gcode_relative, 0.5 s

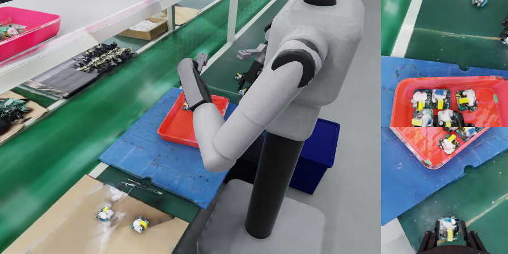R 232 -275 41, 27 43 -86, 84 -54 0, 36. L 362 -77 34, 9 -49 -87, -98 -17 -1, 36. Camera -49 784 715, 36 -68 -64, -89 -46 0

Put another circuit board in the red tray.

T1 G91 G1 X29.2 Y18.2 Z33.7 A2.3 B-1.4 C5.8 S26.3
T2 G91 G1 X-2.3 Y9.4 Z33.2 A-0.3 B0.0 C0.1 S70.4
